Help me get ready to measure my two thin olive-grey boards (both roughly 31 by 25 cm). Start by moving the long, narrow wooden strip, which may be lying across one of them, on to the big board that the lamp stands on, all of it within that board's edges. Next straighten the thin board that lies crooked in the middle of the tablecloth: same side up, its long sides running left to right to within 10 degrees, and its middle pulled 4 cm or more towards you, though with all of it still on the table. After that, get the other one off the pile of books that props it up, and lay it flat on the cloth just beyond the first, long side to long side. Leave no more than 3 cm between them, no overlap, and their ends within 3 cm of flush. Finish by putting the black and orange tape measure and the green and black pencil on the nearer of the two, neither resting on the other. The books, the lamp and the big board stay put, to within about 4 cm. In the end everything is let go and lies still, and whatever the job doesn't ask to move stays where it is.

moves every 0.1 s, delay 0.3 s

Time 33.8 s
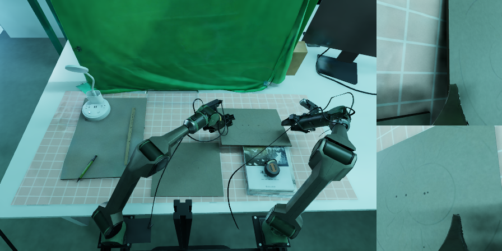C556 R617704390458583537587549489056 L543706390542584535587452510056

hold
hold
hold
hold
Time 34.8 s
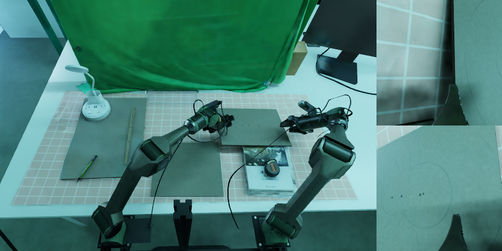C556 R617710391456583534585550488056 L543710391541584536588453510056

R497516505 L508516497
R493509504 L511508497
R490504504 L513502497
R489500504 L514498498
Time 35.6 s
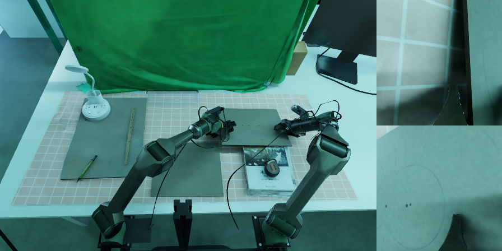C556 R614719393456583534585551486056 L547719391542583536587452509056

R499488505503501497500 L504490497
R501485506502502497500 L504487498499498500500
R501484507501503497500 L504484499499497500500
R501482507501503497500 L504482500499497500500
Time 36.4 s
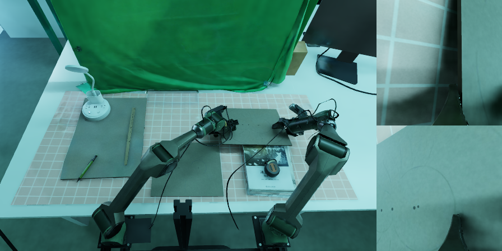C556 R611717393458584535585550483056 L549718391538585535588455513056

R500489506503499497500 L505488497
R500489506503499497500 L506488497
R500489506503499497500 L506488497
R499490505503499498500 L505489497
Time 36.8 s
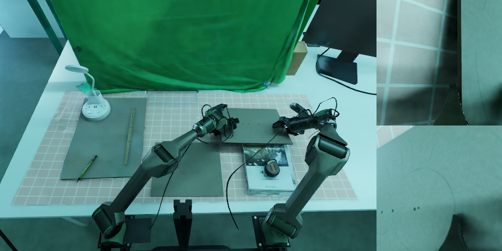C556 R611716394459584535585550481056 L549716392537586535589456514056

R499493503 L504492497
R498496502 L504494498
R498498501 L503494498
R498499501 L502494499
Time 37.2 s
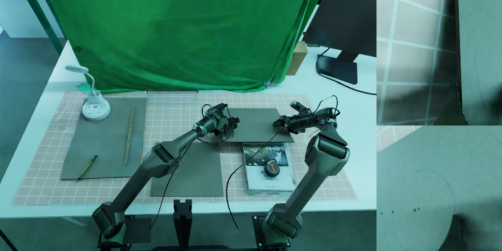C556 R612714395460584537586548482056 L549715392537586536588456515056

R497500500 L502495499
R497500500 L502496499
R498500500 L502498499
R498500499
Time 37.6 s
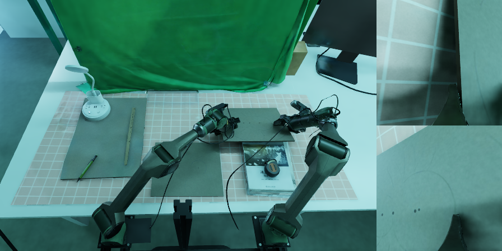C556 R612714395461584537586548483056 L549715392537586536588456515056

R498500499
R497500499
R498500499
R498500499
R486501502 L489500502
R474501504 L477501505
R462501507 L465500509
R456501508 L458499514
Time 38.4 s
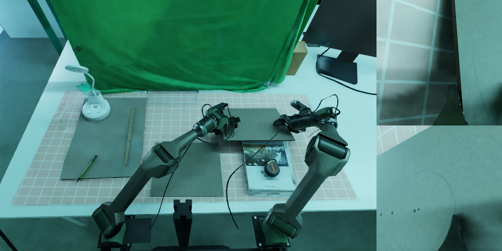C556 R612713395461584537586548483056 L550714392537585536588455514057

R466501506 L468498513502499497500
R467501506 L468498513502500497500
R465501507 L466498511
R465502507 L466499511
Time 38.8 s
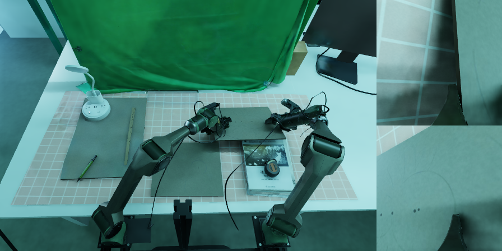C556 R600713397461584537587547485056 L538714392536586535589457515057

R461502508 L462499513
R460501508 L461499512
R460501508 L460499512
R458501509 L459499512
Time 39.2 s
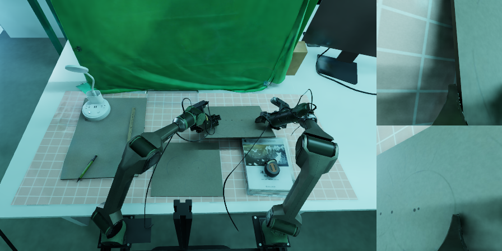C556 R589713399461584537587547485056 L527714395537586535588456515057

R458501509 L458499512
R458501509 L458499511
R457501509 L458499511
R457501510 L457500511
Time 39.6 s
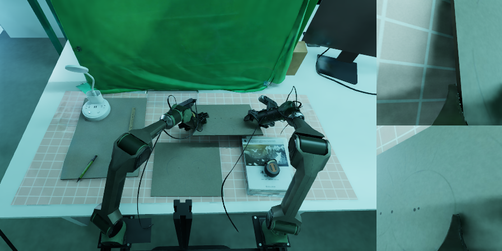C556 R576713402460584537587547485056 L514714397538586535588455515057

R459500511 L459500510
R459503511 L459501509
R459506511 L459504507500501499500
R464506511501500499500 L464505505
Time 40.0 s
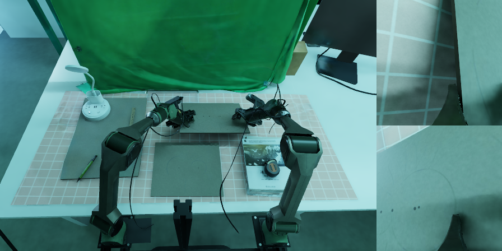C556 R563713403460584536586548484056 L501713400538585536588455515057

R464508511501499499500 L465508503500503498500
R467509510502498500500 L468510502500504498500
R471510510 L471510500500505498500
R481508509 L481508499499503499500
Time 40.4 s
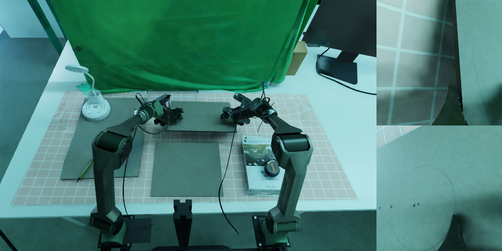C556 R549713405460585535587547484057 L487714403539585537588454514057

R484506510502501500500 L485507498498503499500
R486506510503501500500 L487507497498503498500
R486506510 L487508496498503498500
R488505509503500499500 L489509494497503498500
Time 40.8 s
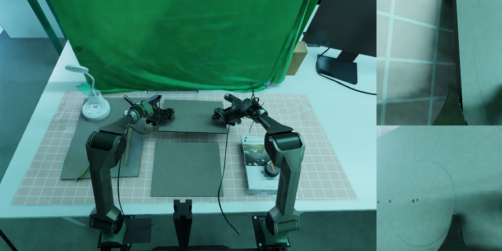C556 R539716405458585533587548488057 L477716405541583538588453510057

R490504510 L491509493496502499500
R492504510 L492509493496502499500
R495505508503500500500 L496511491496503498500
R498506507503499500500 L499514490496505498500
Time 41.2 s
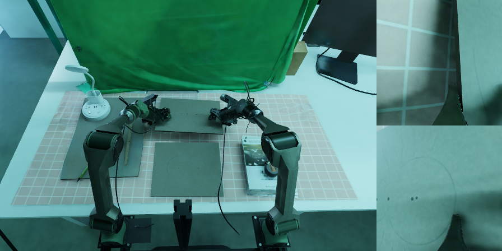C556 R534717406458584533587548489057 L473716407542582539587452508057

R500506507503499499500 L501514490496505498500
R501505507 L502513490495504498500
R502505507 L502513490495503498500
R502504507 L502512490495502498500
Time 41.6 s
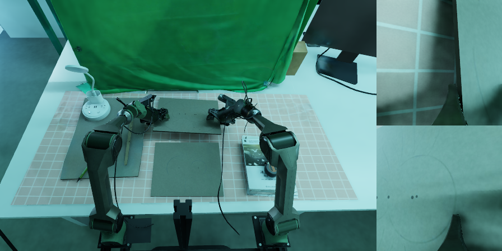C556 R533718406457584533587548490057 L471716407542582539588452506057

R502504507 L502512491495502498500
R502504507 L503512491494502499500
R501503506 L503511491494502499500
R501501505 L502509492495501499500
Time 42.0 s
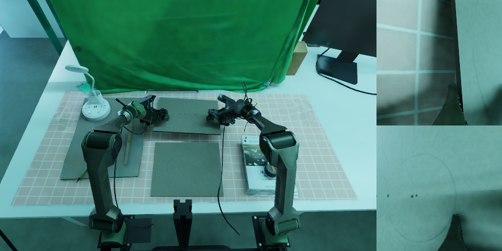C556 R532718406457584533587548491057 L471717407543581539587452504057

R500499503 L501505494497501499500
R500498502 L501503496
L501502498
hold
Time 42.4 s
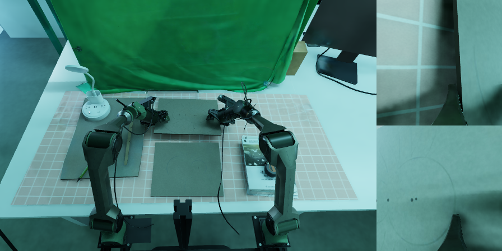C556 R533719407458584534587548491057 L471719405544582536587451505057

hold
hold
R502501499 L498501499
R504502499500499501500 L496502499
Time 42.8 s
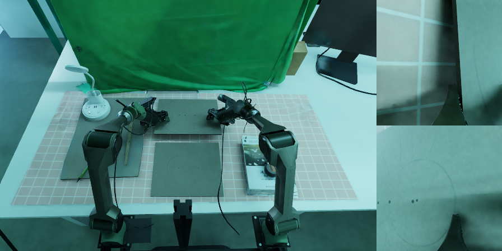C556 R533719408458584535587548491057 L471719405544582535587451506057

R506502499 L495502499
R508503499 L493502500
R510504498 L491503500
R511505498 L489503501
R514504498 L487503501
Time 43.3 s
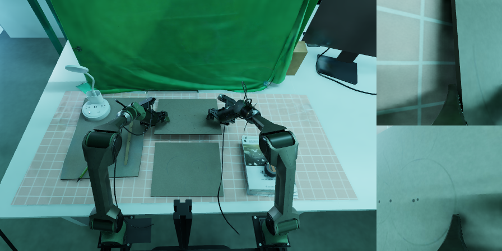C556 R533719408457583535587548493057 L471720404545582535587451505057

R515504498 L485502502
R518504498 L483502503
R520503498 L481502503
R521502499 L480501504
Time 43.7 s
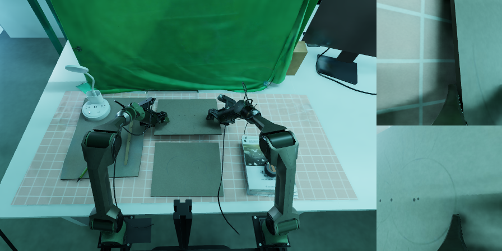C556 R533719408456583535587549494057 L471720404546582534586450504057

R520501498 L480500505
R518499498 L482497505501497501500
R516497498498503499500 L484495505501497501500
R518486494498502499500 L481481502501497502500
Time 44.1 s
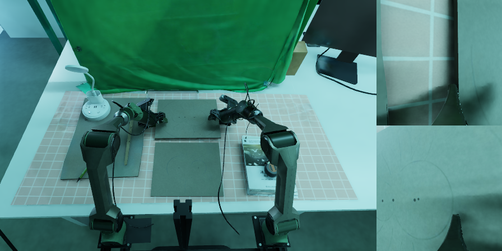C556 R535720408456583535587549494057 L468720403546582533586450504057

R520475491498502498500 L478468500501498503500
R527473482498501495508 L468467492501499506500
R532477473497500493508 L460473485501501508500
R537484467496499492500 L453481480501502510500
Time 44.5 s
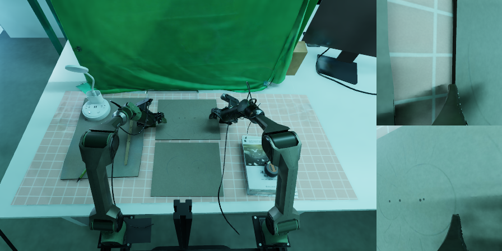C556 R536716408455582536587550494057 L467718402547582531586449503057

R531494475496500494500 L463491485500501508500
R531498473496500493506 L462497483500502509500
R533499470496499491506 L459500479499504511500
R537497464496498490500 L454500474499505513500
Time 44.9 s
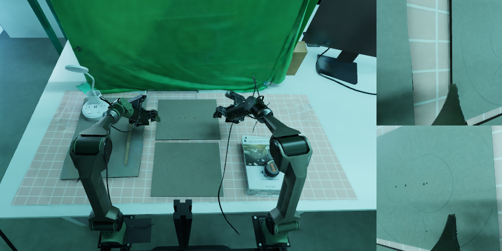C556 R541706401459584535589545497064 L460709397544585530588453501057

R532499472496499492500 L461500481500504511500
R532499471497499492505 L460500480500504510500
R533499468497499491505 L458501478500504511500
R537498462496498489500 L454500473499505512500
